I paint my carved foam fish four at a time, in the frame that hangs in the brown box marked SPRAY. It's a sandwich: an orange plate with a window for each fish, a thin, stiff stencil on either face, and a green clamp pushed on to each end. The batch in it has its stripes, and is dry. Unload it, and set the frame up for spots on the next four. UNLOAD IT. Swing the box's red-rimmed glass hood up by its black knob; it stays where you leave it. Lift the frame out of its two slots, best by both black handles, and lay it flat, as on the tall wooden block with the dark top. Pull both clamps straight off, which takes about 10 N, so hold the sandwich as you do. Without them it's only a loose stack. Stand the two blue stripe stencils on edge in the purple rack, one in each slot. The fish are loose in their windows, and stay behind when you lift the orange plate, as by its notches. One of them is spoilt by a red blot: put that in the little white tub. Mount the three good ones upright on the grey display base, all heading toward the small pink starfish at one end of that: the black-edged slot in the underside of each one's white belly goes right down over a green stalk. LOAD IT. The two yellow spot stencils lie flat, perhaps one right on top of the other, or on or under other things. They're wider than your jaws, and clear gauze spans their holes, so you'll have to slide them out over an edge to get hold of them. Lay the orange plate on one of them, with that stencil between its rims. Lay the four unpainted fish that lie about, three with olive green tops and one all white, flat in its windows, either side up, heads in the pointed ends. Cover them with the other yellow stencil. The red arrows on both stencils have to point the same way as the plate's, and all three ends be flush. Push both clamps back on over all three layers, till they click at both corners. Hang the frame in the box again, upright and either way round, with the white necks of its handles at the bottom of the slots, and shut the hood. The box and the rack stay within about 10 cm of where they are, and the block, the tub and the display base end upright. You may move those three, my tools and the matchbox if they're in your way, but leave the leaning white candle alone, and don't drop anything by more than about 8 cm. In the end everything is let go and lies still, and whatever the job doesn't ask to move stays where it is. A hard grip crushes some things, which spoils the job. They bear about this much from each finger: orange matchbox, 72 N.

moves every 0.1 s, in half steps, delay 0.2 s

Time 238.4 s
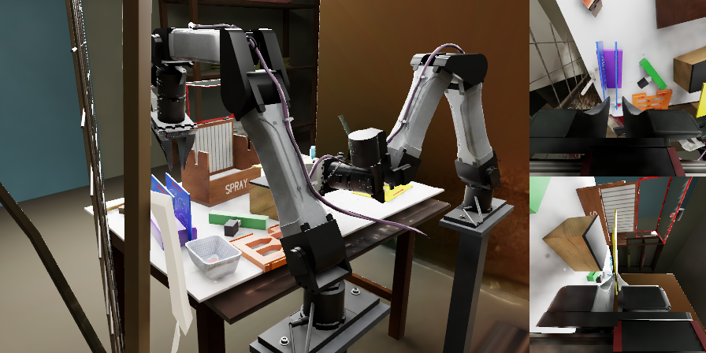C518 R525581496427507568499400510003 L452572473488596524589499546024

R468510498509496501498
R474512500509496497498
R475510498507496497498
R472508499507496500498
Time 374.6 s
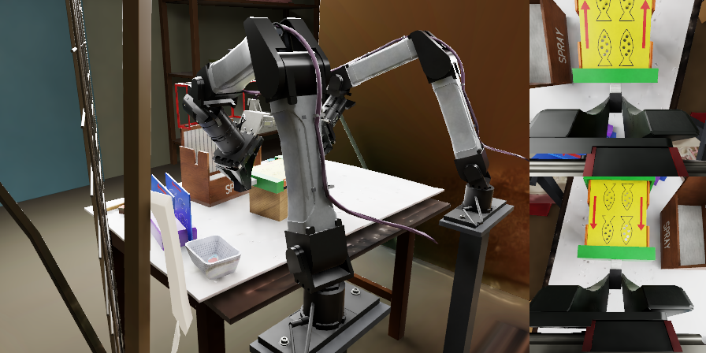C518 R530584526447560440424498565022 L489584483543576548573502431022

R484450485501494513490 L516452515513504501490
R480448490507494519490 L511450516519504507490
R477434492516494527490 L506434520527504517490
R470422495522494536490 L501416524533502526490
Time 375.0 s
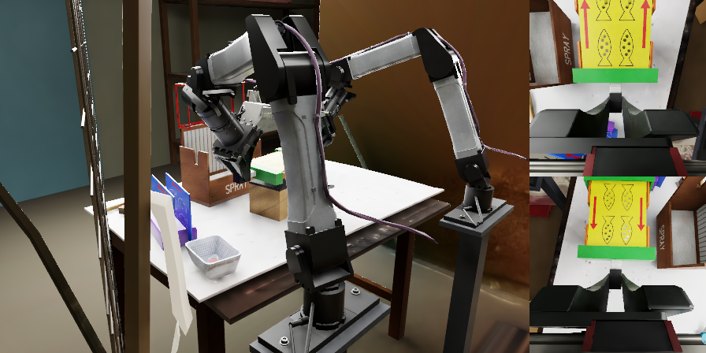C518 R529580527446560441425497566022 L489581484543576549572503431022

R468424494526492541490 L499418523537502531490
R472442489524490540490 L504434517535502530490
R476470485523490534490 L510462511530502527490
R479488481521488530490 L511482509527502525490
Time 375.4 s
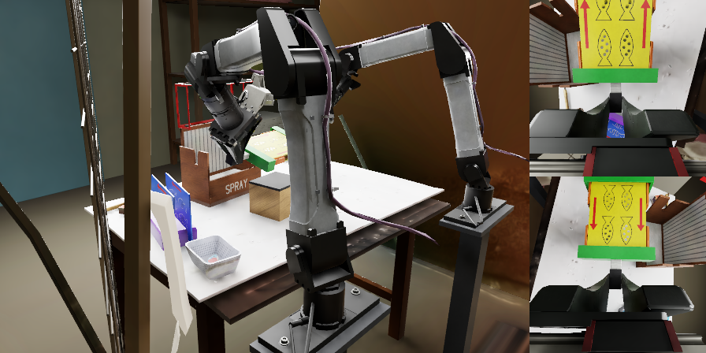C518 R525567532432557454429468563022 L484568490529571564568532434022

R476496482523488531490 L511490509527502525490
R474494481524488532490 L511490509529502526490
R475494479524488532490 L511490509529502528490
R477494480526488533490 L511490509529504528490
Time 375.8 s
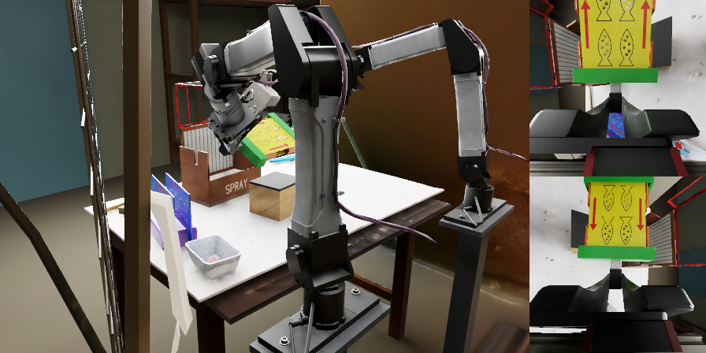C518 R521565536423551463437445555022 L480566494516563576560555442022

R475498479526488533490 L511494509529504528490
R475500479527488532490 L511496509529504528490
R475504479528488530490 L511502509528504527490
R473504480528488530490 L511504509528504527490
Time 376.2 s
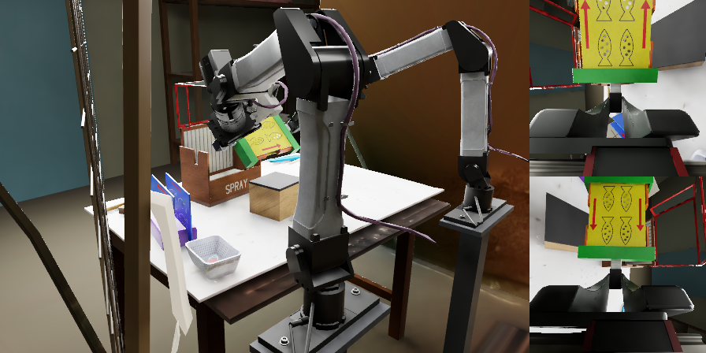C518 R518564539414542470448427545022 L477565497506552585549573452022

R471504482530488531490 L511502509529504528490
R471506482530488531490 L510504511528504530490
R473516490528490530490 L503510509526502529490
R473528497526494526490 L497522508523500527490
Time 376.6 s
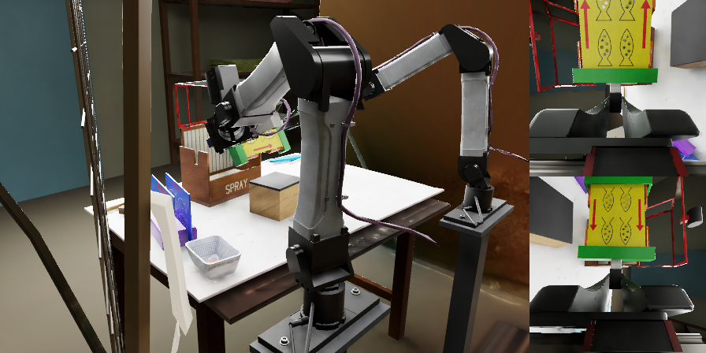C518 R514561542407527477467410527022 L473562500497532595531591471022

R479542491516494513490 L503538502510500514490
R480548494512496508490 L502544501505500510490
R479538499516496513490 L499532502509498515490
R480532501519498515490 L496528502512498518490
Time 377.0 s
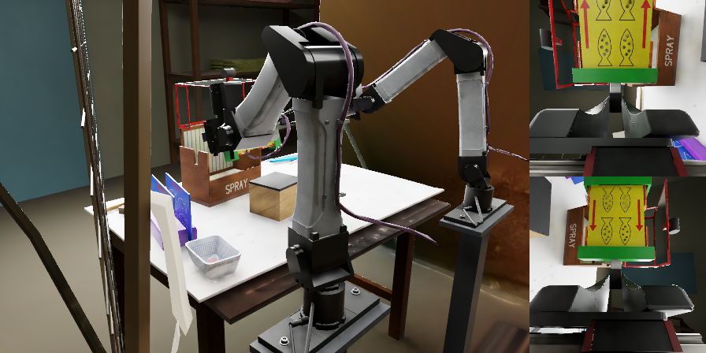C518 R512561544403516480481403515022 L470561503492518598517597484022

R486538496511498505490 L502534497503498509490
R486540496508498503490 L502536494501498506490
R486534500510498507490 L497528493503496509490
R485532505513500509490 L492528495507496512490
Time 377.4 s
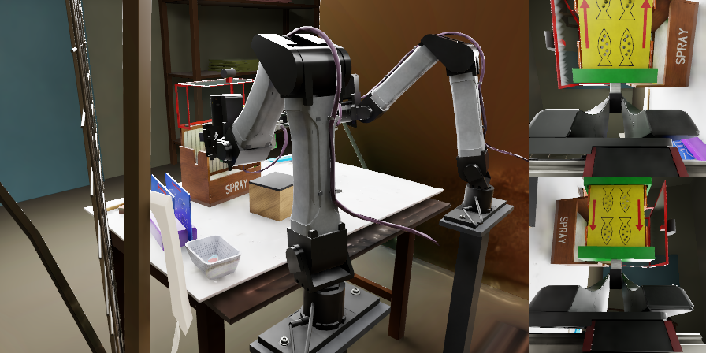C518 R510561546402509481489401507022 L468561505491509599509599492022

R489536502509500504490 L494532491502496508490
R490536501508500503490 L497534491501496506490
R490534501508500505490 L498528492502496508490
R490532501507500504490 L499528490498498506490
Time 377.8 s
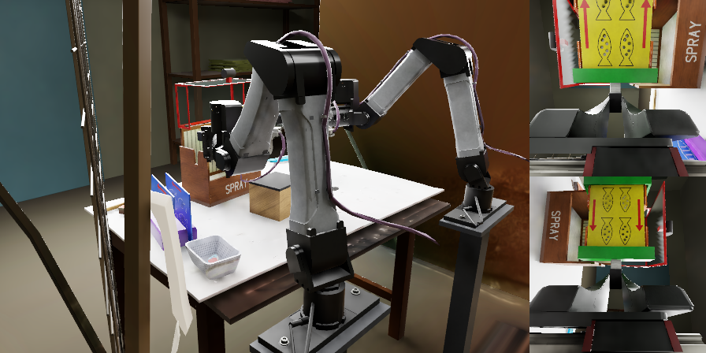C518 R508561547402505482495400500022 L467561506490502599502600498022

R492536497 L500530488
R495532497 L503528488
R495530497 L505526489
R495530497 L505526489
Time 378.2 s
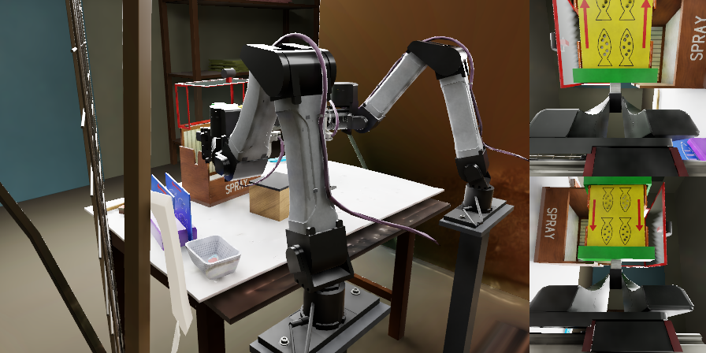C518 R508561548402502482498400498022 L466561506490500599500600500022

R495528497 L503526488
R495524497 L502524489
R497514498 L502514494
R498506499 L499504497
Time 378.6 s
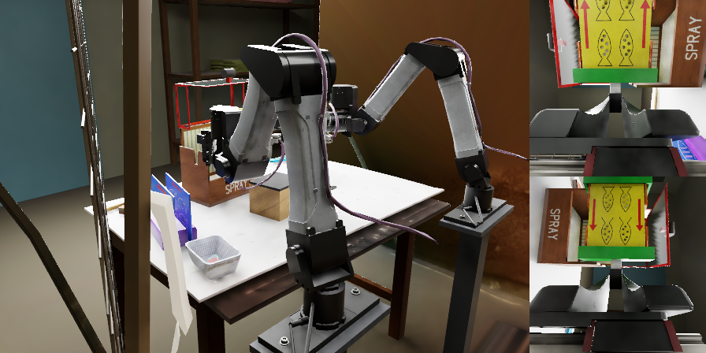C518 R508564548402503481497400499022 L467564505490502599500600498022

hold
hold
hold
hold
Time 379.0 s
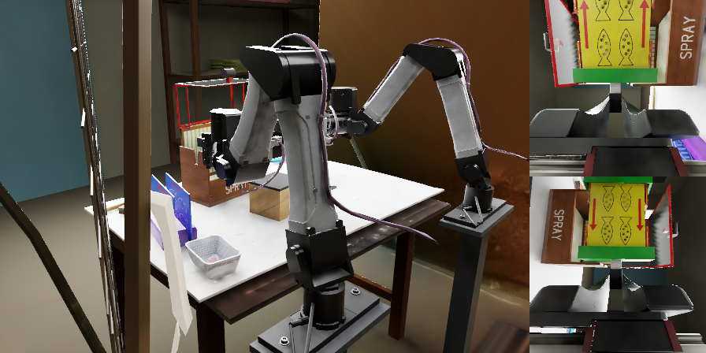C518 R508564547402503481497400497022 L467565504489503599498600497022

L503496502503500495490
L503496502504500493490
L503498502503500495490
L503496502502502494490
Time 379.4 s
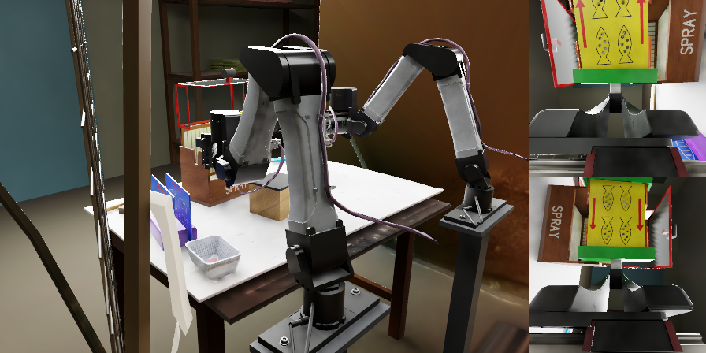C518 R507564547402503482498400495022 L466565504488503599497600497022

L504496500502502494490
L504496500502502494490
R494502501494498498490 L498494506
R489500502493498500490 L493492510499502497490
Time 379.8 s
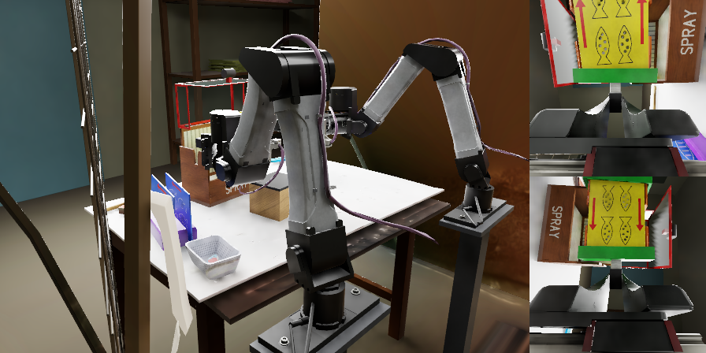C518 R507564547402503482498400495022 L466565504488503599498600497022

R481498514 L483490520
R472490525498498503490 L472484529503502502490
R459478538503498507490 L460474541507502507490
R455472544505498508490 L455470547509504508490
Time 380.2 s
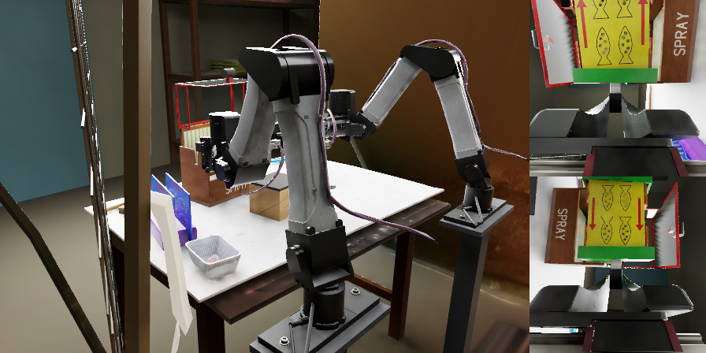C518 R506568548402505482496400499022 L464568505487506599501600494022

R468472534505498508490 L469470537509506508490
R470476528505496508490 L468472532509504508490
R472476529505496508490 L470474531506504509490
R469476533505496508490 L468472534508504510490
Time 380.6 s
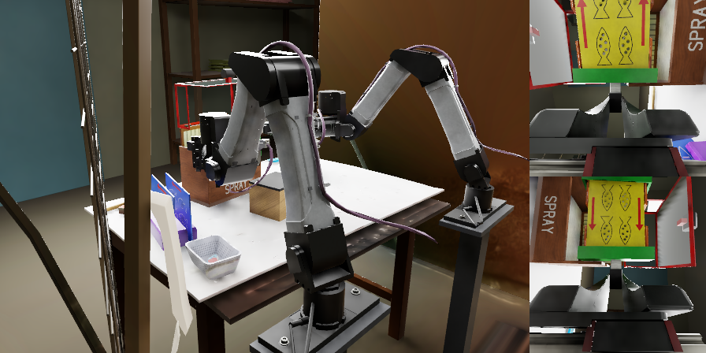C518 R500568553402503482497400499022 L459569510487504599501600496022

R478474524506498506490 L478472526506504509490
R486482517504498505490 L485480519507504507490
R489488514504496505490 L487484516506504506490
R489492514504496505490 L487490516505504508490
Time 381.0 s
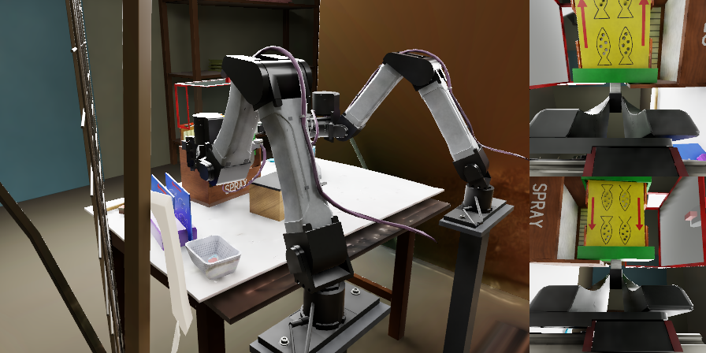C518 R497568556402502482498400498022 L456569513487503599500600497022

R490492515504498505490 L490488515505504508490
R492482512506498506490 L491480513506504509490
R492482512506498506490 L491478513506504509490
R492486512506498506490 L491484513506504509490
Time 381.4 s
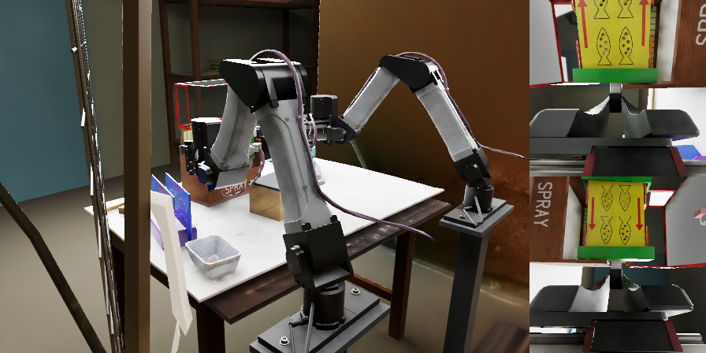C518 R496571557402503482497400499022 L455572514487504599501600496022

R492486512504498505490 L492484512506504509490
R495486511504498505490 L493484510505504508490
R496484509 L493484510503504507490
R496486509 L493484510503504507490
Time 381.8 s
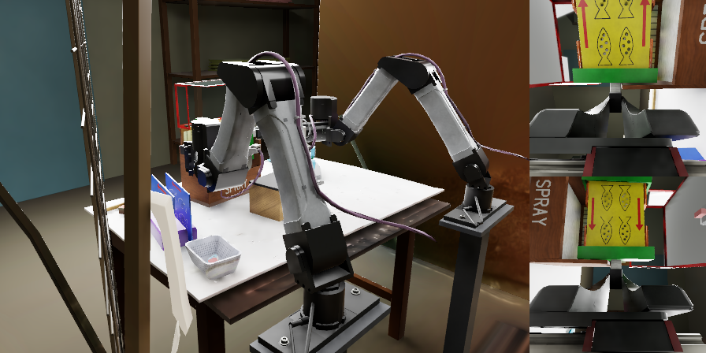C518 R496572557402502482498400498022 L455572515487503599500600497022

R496484509 L493484510503504507490
R496484509 L493484510503504507490
R497486508 L496484507503504507490
R498488506 L497484505503502507490
